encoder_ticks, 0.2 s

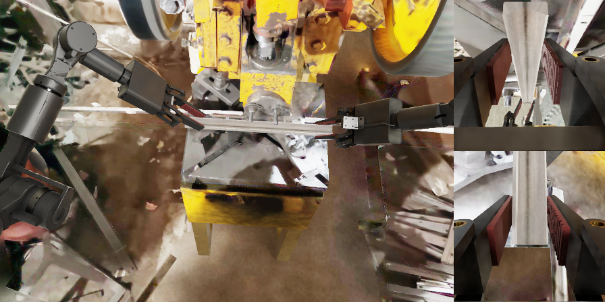R joints -84 52 96 -102 73 66 -70, 566 -224 73, 35 54 -76, 91 0 42, 30. L joints 33 94 -105 -56 -43 90 -115, 568 98 83, 0 -71 -70, 100 0 0, 28. Camera -16 -18 935, 50 4 -86, 7 -100 0
1095,2645,3145,892,2875,2796,1256,30,2419,3121,852,1407,1553,3068,739,28

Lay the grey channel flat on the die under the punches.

1100,2648,3142,904,2875,2793,1250,0,2412,3118,853,1424,1553,3060,745,1
